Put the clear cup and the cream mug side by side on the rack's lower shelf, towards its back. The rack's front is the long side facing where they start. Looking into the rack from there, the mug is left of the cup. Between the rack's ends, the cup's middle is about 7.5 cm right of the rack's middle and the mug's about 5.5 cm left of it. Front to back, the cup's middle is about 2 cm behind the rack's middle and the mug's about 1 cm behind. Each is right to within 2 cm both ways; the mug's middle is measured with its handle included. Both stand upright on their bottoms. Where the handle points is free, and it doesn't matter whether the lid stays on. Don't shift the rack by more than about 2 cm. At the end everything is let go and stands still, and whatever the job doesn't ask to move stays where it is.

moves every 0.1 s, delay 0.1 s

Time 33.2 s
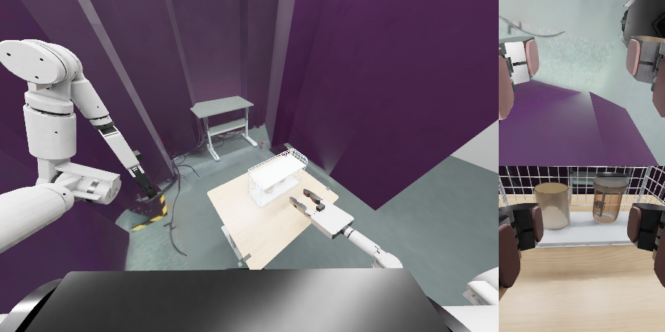C545 R586682373455531584588499547101e615642201 L395625345502600490572492431102e368583319 E500545

done
